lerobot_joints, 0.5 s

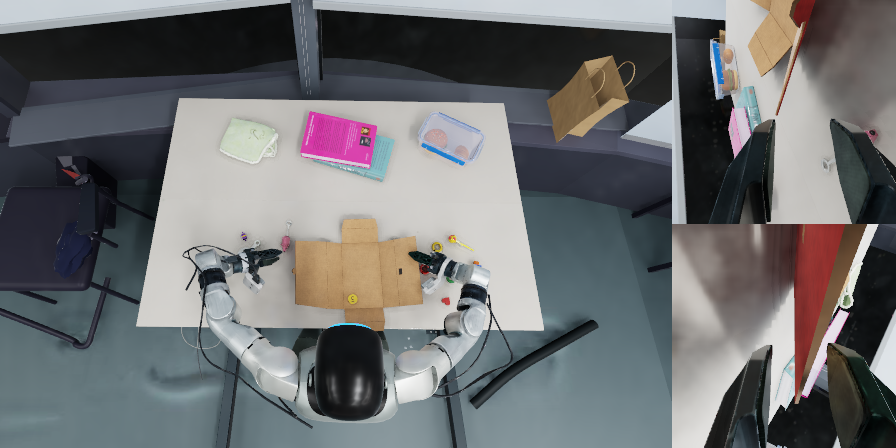R joints -49 -55 29 56 -111 -62 -60, 324 -207 54, 44 77 -46, 0 51 86, 27. L joints -66 63 -63 62 90 -82 68, 304 193 93, 32 -85 -41, -24 35 -91, 29. Camera 57 32 1079, 33 -1 -94, 2 -100 1
{"right_j1.pos": -48.6, "right_j2.pos": -54.5, "right_j3.pos": 28.7, "right_j4.pos": 56.1, "right_j5.pos": -111.3, "right_j6.pos": -61.7, "right_j7.pos": -60.0, "right_grip.pos": 32, "left_j1.pos": -65.9, "left_j2.pos": 63.3, "left_j3.pos": -62.9, "left_j4.pos": 62.0, "left_j5.pos": 90.2, "left_j6.pos": -82.0, "left_j7.pos": 68.4, "left_grip.pos": 35}

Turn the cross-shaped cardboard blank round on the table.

{"right_j1.pos": -51.6, "right_j2.pos": -56.5, "right_j3.pos": 42.5, "right_j4.pos": 57.2, "right_j5.pos": -98.7, "right_j6.pos": -57.6, "right_j7.pos": -59.4, "right_grip.pos": 32, "left_j1.pos": -61.3, "left_j2.pos": 65.0, "left_j3.pos": -59.2, "left_j4.pos": 66.1, "left_j5.pos": 82.4, "left_j6.pos": -87.0, "left_j7.pos": 64.6, "left_grip.pos": 36}
